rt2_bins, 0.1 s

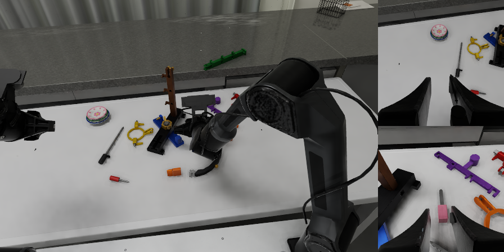R 397 -91 37, 82 -1 -57, -2 -100 0, 23. L 239 263 226, 70 -5 -71, -13 -99 -5, 24. Camera -172 -31 582, 72 -4 -70, -9 -99 -4

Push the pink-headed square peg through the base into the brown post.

0 130 128 127 128 128 128 197 128 128 128 128 128 128 191
